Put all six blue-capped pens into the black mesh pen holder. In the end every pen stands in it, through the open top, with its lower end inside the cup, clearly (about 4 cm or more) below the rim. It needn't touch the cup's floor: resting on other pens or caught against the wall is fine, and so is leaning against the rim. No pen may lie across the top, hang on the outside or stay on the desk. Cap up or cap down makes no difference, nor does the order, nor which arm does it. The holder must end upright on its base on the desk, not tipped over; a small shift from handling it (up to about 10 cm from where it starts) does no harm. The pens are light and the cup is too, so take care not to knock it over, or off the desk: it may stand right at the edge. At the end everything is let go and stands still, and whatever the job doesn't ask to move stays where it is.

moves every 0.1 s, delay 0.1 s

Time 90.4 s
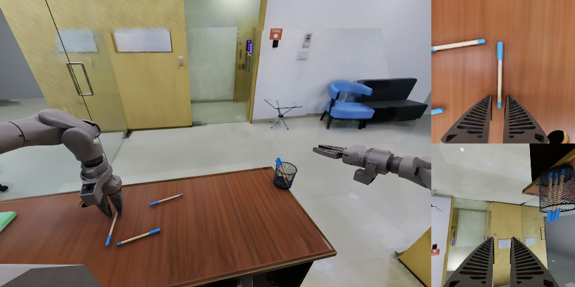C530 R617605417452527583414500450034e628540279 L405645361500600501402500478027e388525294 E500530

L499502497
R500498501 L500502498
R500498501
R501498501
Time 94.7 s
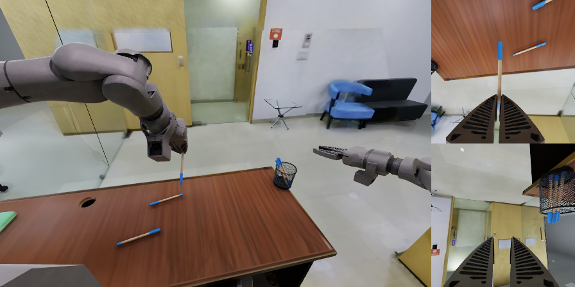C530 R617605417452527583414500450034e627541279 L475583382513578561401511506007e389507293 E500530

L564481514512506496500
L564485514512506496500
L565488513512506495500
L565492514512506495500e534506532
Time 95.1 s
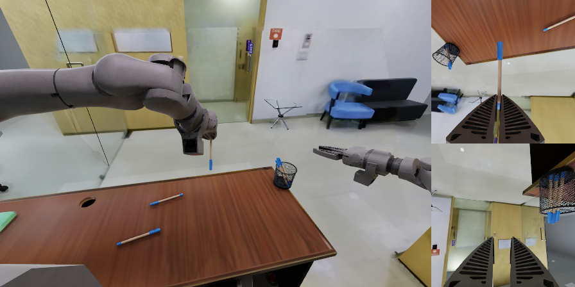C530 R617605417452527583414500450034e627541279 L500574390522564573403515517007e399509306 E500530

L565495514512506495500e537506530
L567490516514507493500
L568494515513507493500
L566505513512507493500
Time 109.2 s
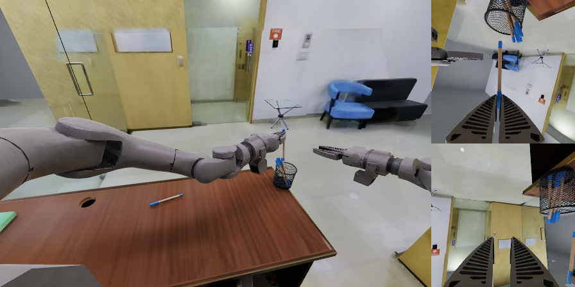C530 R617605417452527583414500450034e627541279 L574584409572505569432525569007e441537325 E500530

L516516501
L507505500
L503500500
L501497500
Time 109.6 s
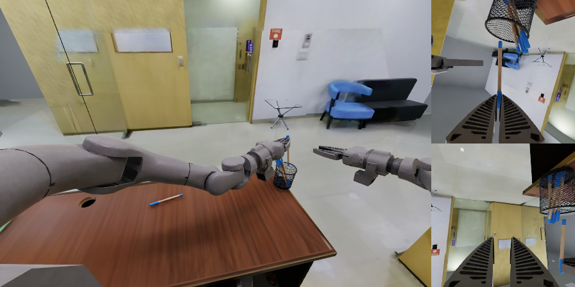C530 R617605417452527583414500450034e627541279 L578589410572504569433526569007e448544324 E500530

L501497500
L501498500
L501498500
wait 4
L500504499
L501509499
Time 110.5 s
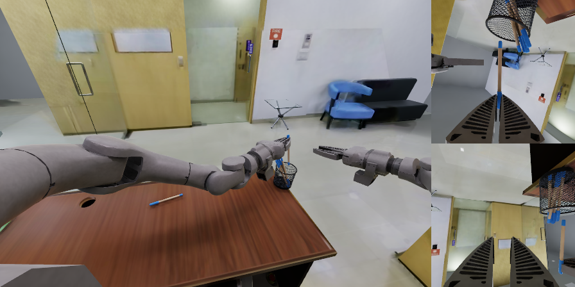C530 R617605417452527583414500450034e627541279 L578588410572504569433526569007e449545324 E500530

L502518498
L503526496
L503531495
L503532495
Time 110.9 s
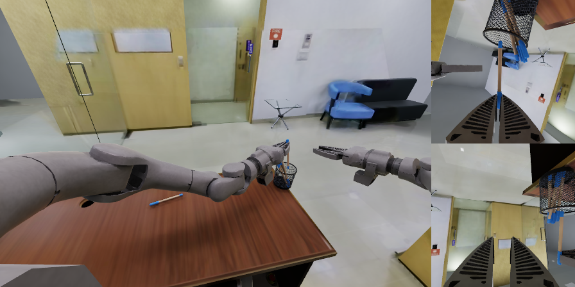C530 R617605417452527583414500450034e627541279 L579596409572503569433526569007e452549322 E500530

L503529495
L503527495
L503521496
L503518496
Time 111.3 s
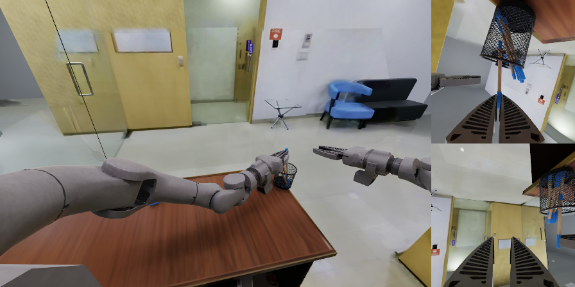C530 R617605417452527583414500450034e627541279 L580605409572503569433526569007e456555319 E500530

L502512497
L501509497
L501505498500500500522
L501503498500501500522
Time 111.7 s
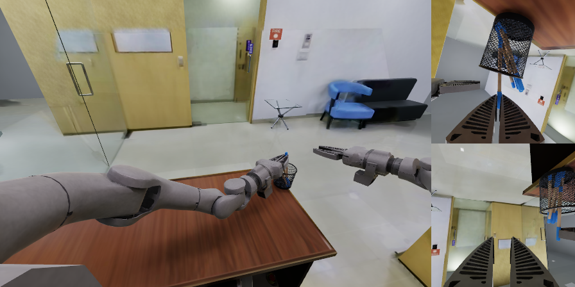C530 R617605417452527583414500450034e627541279 L580609408572503569433526569011e459558318 E500530

L501501499500501500513
hold
L499501500
L499501500
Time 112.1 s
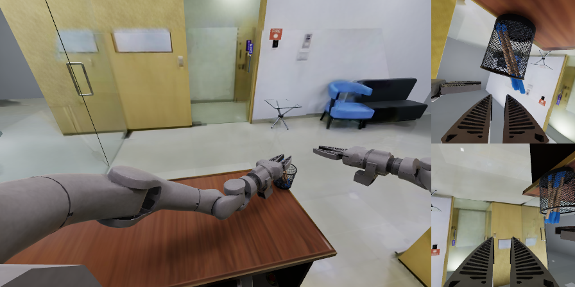C530 R617605417452527583414500450034e627541279 L581609408573503568433526570027e459558317 E500530

hold
L499501501
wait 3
L497498498500500500509
L495496497500500500509
L487492494498501503506
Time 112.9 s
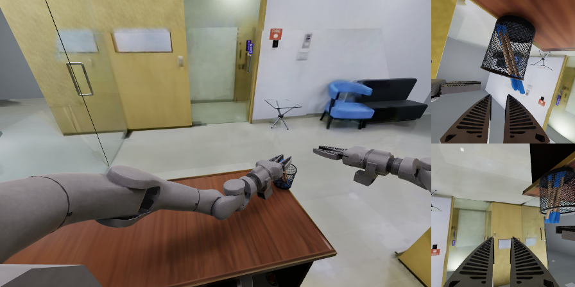C530 R617605417452527583414500450034e627541279 L580609407573504568433527570032e457557318 E500530

L481489491497503506500
L470490492493505513500
L462492493490507517500
L454491494490508519500
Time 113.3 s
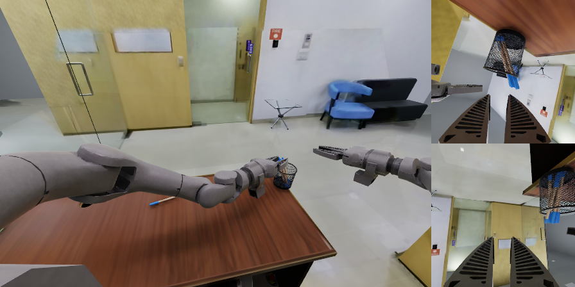C530 R617605417452527583414500450034e627541279 L572608402575519563434525571035e443545323 E500530

L449494494490508520500
L443498494490508520500
L440500494490509520500
L437503494491508520500
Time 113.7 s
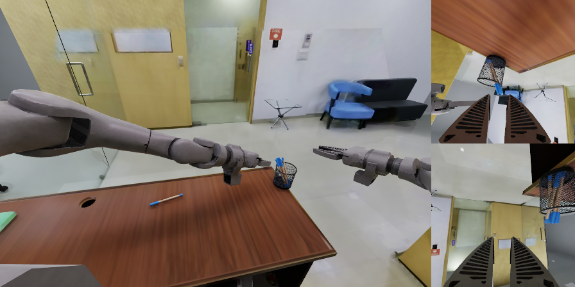C530 R617605417452527583414500450034e627541279 L552610398572549549436520575035e427520324 E500530

L436504495491508520500
L437507494491508519500
L436508496492507519500e498472493
L436511496493507519500e503479496
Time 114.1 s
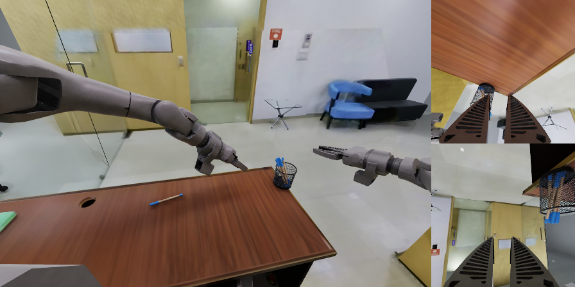C530 R617605417452527583414500450034e627541279 L523616394558576530442513580035e423503321 E500530

L437514495493507519500
L438515494493507519500
L439515494493507519500
L439516494493507520500
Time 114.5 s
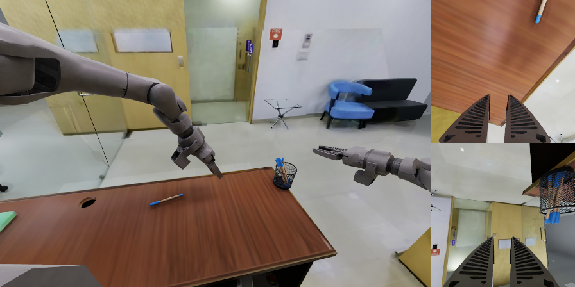C530 R617605417452527583414500450034e627541279 L501622391541589518446508584035e427497320 E500530

L440517494493508521500
L443517494493508521500
L443519494493508522500
L452517494495506517500
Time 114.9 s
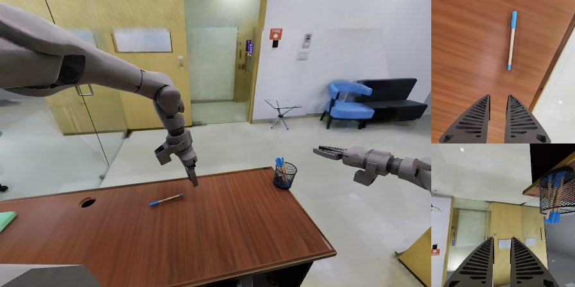C530 R617605417452527583414500450034e627541279 L476630388514599505454502589035e437496323 E500530

L461517493497504511500
L473513494499502505500
L484509496
L492504499
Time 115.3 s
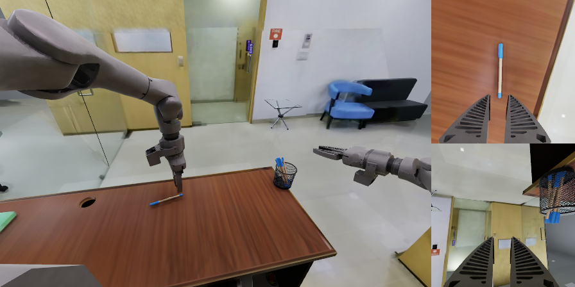C530 R617605417452527583414500450034e627541279 L462636386501600501458500591035e442498324 E500530

L496502501
hold
hold
hold
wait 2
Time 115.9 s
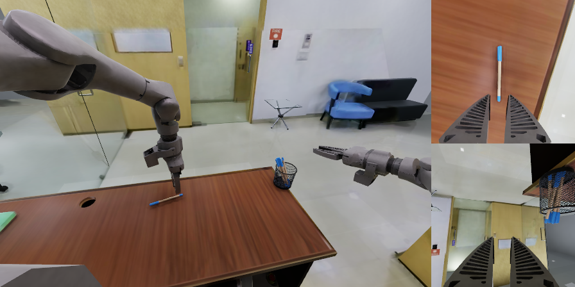C530 R617605417452527583414500450034e627541279 L460637385501600501458500591035e441498324 E500530

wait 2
L500505500500500500493
L501511499500500500493
L502516499
L503518498
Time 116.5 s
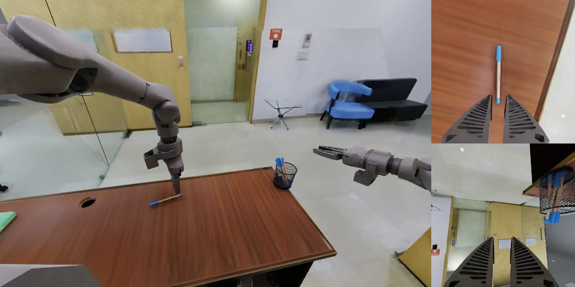C530 R617605417452527583414500450034e627541279 L460640386501600501458499591028e441501324 E500530

L503516498
L503514498
L503509499
L503506500
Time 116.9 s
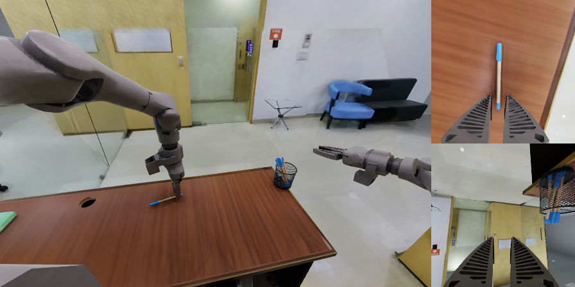C530 R617605417452527583414500450034e627541279 L460646385500600501458499591028e442504325 E500530

L503502501
L503500500
L502499500
L502499500
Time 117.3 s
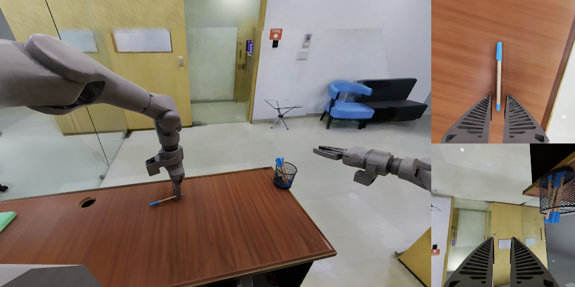C530 R617605417452527583414500450034e627541279 L460647385501600501458499591028e442505326 E500530

L502499500
hold
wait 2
L501500500500500500479
L500500500500500500479
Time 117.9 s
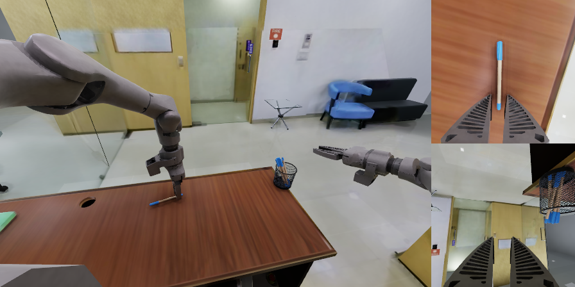C530 R617605417452527583414500450034e627541279 L460647385501600501458500591021e442505326 E500530

L500500500500500500493
hold
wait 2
L501494500
L503487501
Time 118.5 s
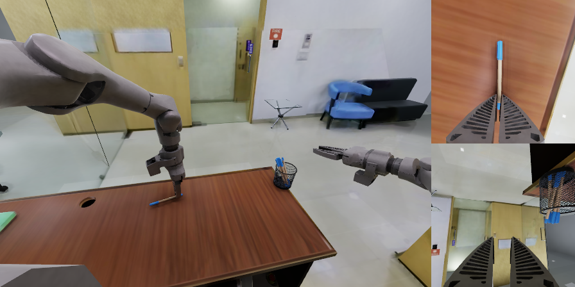C530 R617605417452527583414500450034e627541279 L461646385501600501459499591007e442504325 E500530

L510471502
L515458502500499499500
L525448506503496492500
L531444508505492486500
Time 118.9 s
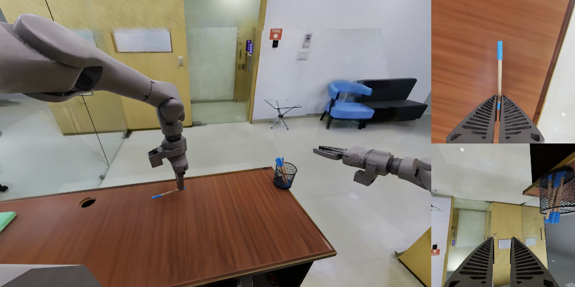C530 R617605417452527583414500450034e627541279 L466635386504600502458500591007e441498323 E500530

L533445510506490483500
L536448510507489482500
L541452511508489482500
L543455512508490483500
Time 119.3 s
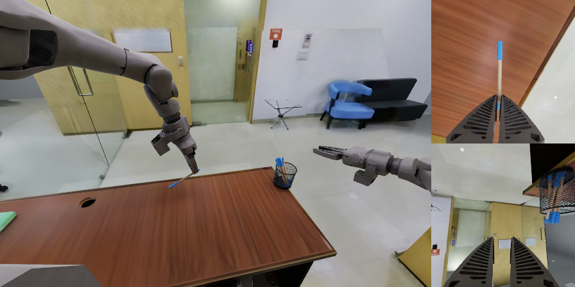C530 R617605417452527583414500450034e627541279 L483614390527595512447504585007e429488317 E500530

L547460512508490483500
L549463512508490483500
L552467512509491483500
L554471511509491484500
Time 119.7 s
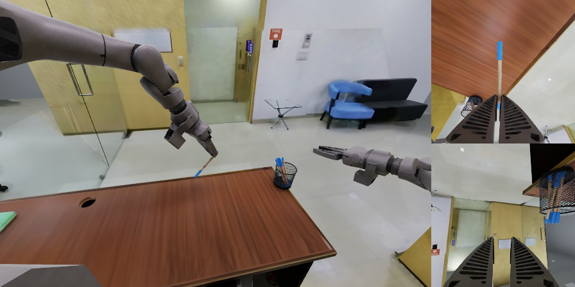C530 R617605417452527583414500450034e627541279 L504596395546584529437509577007e419487313 E500530

L557475510509490484500
L558478510510490483500e492523506
L559483509510491483500e497530511
L560488508510491483500
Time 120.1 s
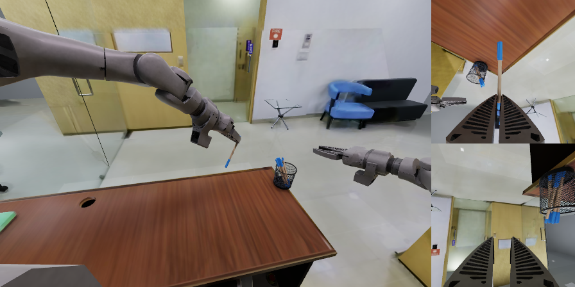C530 R617605417452527583414500450034e627541279 L527584401559565548429513569007e416493314 E500530

L562493508510490483500
L565496507512490483500
L565503506513491483500
L565508504512491483500
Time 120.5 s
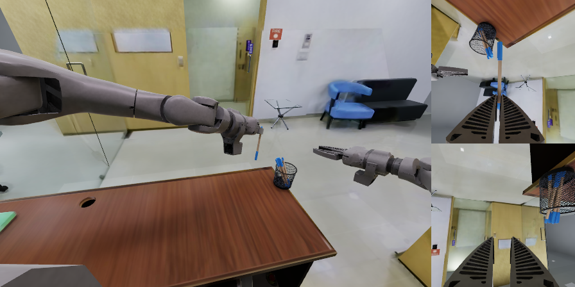C530 R617605417452527583414500450034e627541279 L550578408563539567423518561007e425509321 E500530

L559516504512490484500
L556522502513490485500
L546529499510493489500e564568492
L538530496506496492500e553554485
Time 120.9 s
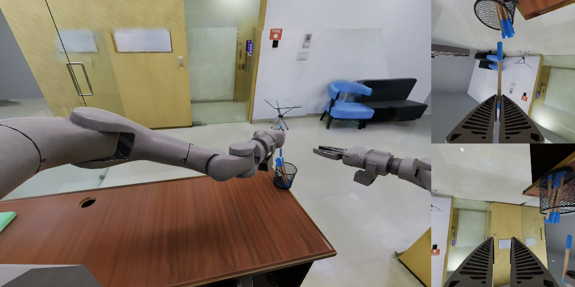C530 R617605417452527583414500450034e627541279 L572580412558510581419523554007e448532326 E500530

L523524498502498496500
L517516496
L508508498
L503503498
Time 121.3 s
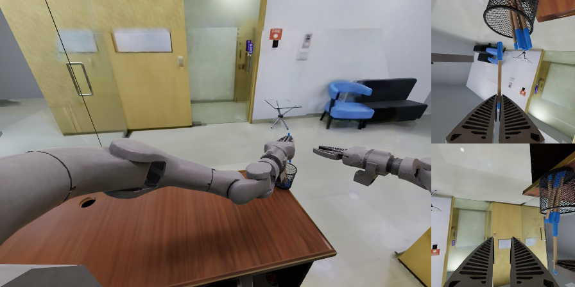C530 R617605417452527583414500450034e627541279 L580588412555505583419525553007e461545322 E500530

L501501499
L501501499
L501501498
L501501498
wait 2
L501505499
L502509499
L502519498
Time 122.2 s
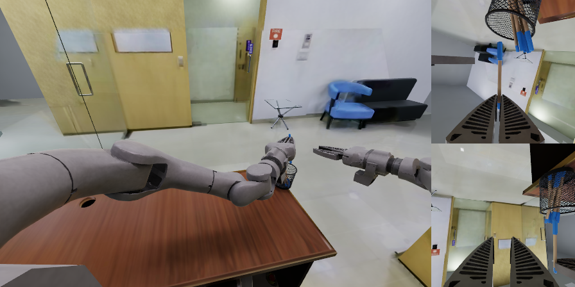C530 R617605417452527583414500450034e627541279 L580589412556504583419525553007e462547322 E500530

L503525497
L503530496
L503530496
L503528497
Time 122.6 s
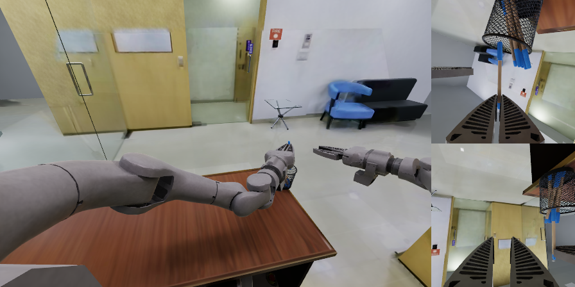C530 R617605417452527583414500450034e627541279 L581598411556504583419525553007e466552318 E500530

L502525497
L502520497
L502517497
L501512498
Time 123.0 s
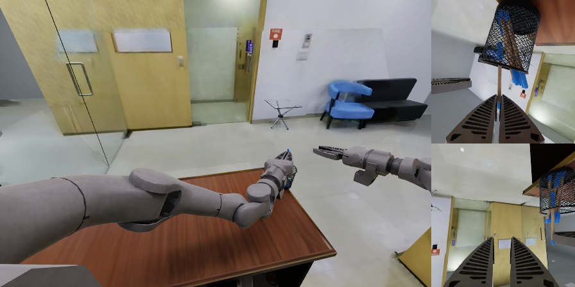C530 R617605417452527583414500450034e627541279 L582607410556504583419525553007e470558314 E500530

L501508499
L500504500500499500522
L500502500500499500522
L499501500500500500513
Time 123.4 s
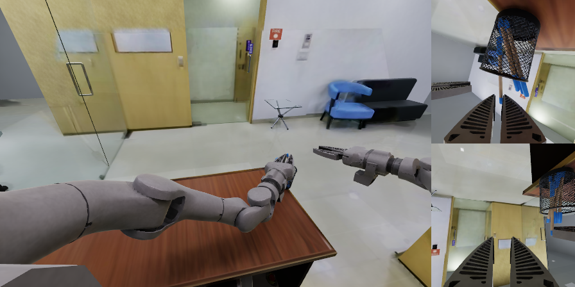C530 R617605417452527583414500450034e627541279 L583610410556504583419525553020e472560313 E500530

hold
hold
hold
hold
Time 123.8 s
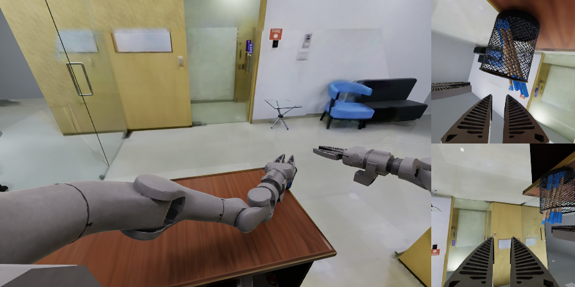C530 R617605417452527583414500450034e627541279 L583610410556504583419525553027e472560313 E500530

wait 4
L499497498500500500509
L497494495500500500509
L491486490500499500506
L487480485
L485475482
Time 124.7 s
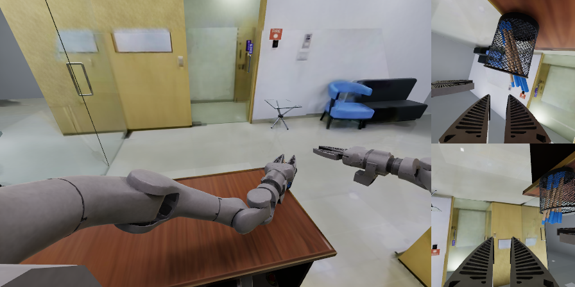C530 R617605417452527583414500450034e627541279 L581607406555505583419526553035e468558315 E500530

L483474482
L487480487
L490486493
L495493497
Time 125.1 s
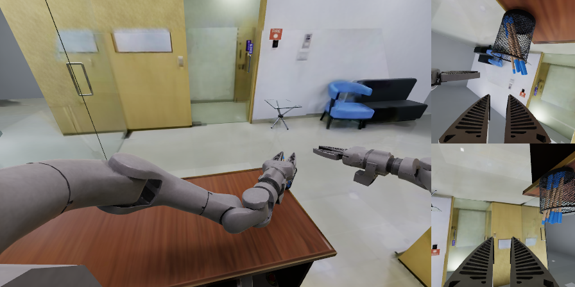C530 R617605417452527583414500450034e627541279 L576599399555505583419526553035e460552320 E500530

L497496501
L499499501
hold
hold
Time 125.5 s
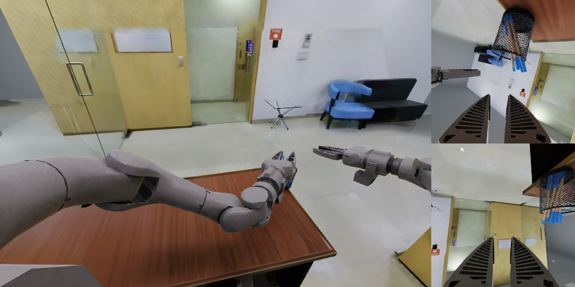C530 R617605417452527583414500450034e627541279 L575598398555505583419526553035e458551321 E500530

hold
hold
hold
hold
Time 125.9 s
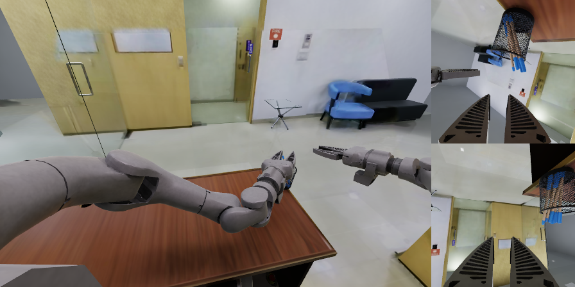C530 R617605417452527583414500450034e627541279 L575598398555505583419526552035e458551321 E500530

hold
hold
hold
hold
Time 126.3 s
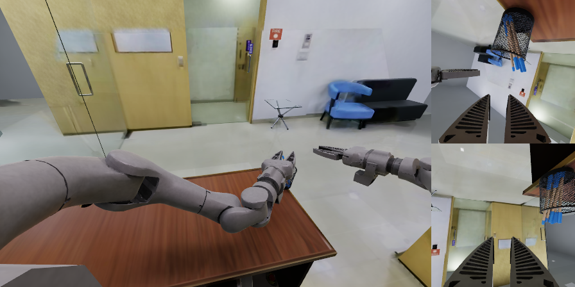C530 R617605417452527583414500450034e627541279 L575598398555505583419525552035e458551321 E500530

hold
hold
hold
hold
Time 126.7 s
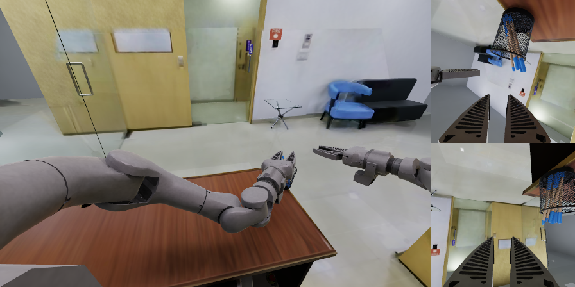C530 R617605417452527583414500450034e627541279 L575598398555505583419525552035e458551321 E500530

done
